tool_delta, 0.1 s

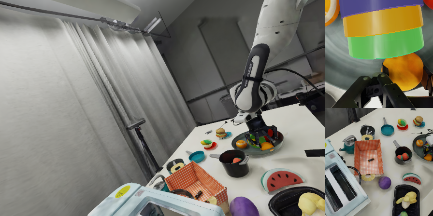R 366 439 627, -1 100 -9, 91 -3 -41, 47. Camera 469, -3 6 100, 90 44 0

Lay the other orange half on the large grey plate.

R510485505502502500460
